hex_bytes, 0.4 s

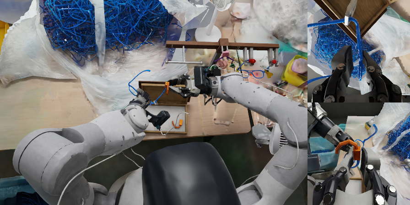R 59 857 375, -100 -8 1, 1 0 100, 13. L -46 934 366, 10 71 70, -63 59 -51, 17. Camera 1144, 0 94 34, 100 0 0

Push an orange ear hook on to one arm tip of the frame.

7BB80D7F87F182680CFFF809809802800800800FFF
